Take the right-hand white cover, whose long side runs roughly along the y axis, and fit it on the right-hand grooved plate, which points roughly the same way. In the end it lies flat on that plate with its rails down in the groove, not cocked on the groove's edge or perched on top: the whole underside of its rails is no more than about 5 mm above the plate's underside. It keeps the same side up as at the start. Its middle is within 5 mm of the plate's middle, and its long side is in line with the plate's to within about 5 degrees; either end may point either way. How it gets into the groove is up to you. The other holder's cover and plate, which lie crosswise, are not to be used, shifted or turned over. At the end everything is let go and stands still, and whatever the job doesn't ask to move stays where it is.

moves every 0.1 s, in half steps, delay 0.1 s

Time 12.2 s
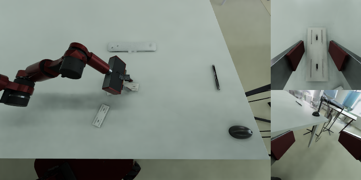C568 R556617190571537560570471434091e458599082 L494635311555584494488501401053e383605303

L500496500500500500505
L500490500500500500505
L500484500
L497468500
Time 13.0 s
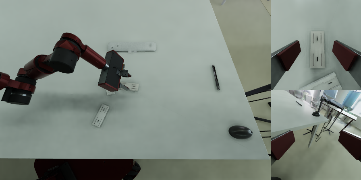C568 R556617190571537560570471434091e458599082 L492625312554584494488501401066e385604305

L494478500
L497490500
L500496500
hold
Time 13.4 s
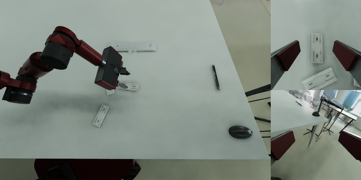C568 R556617190571537560570471434091e458599082 L491621312554584494488501401066e386603305

hold
hold
hold
hold
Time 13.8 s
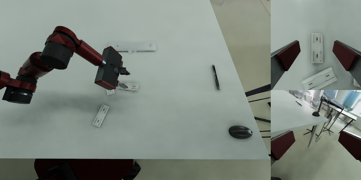C568 R556617190571537560570471434091e458599082 L491621312554584494488501401066e387603305

hold
hold
hold
hold
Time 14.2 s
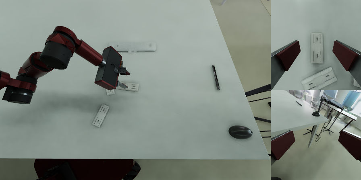C568 R556617190571537560570471434091e458599082 L491621312554584494488501401066e387603305

hold
hold
hold
hold
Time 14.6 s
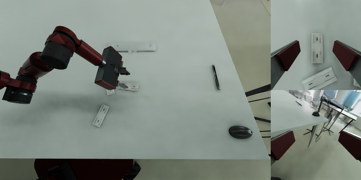C568 R556617190571537560570471434091e458599082 L491621312554584494488501401066e387603306

done
